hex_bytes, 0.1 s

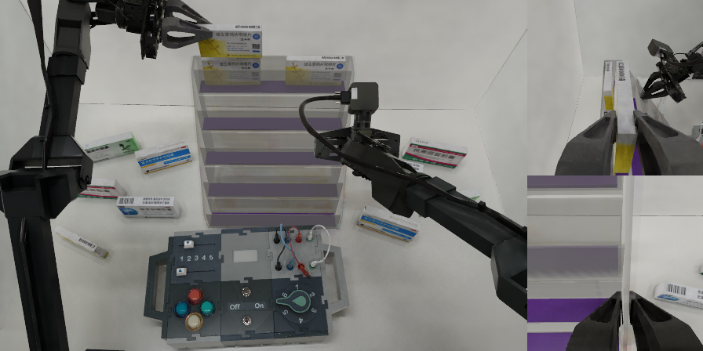R 166 650 454, 1 71 70, 100 -1 -1, 4. L -102 458 548, 98 21 -2, -3 2 -100, 12. Camera 862, 0 87 50, 100 0 0

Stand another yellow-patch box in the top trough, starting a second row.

800800800800800800FFF7B87FA80F7F58087E3E75
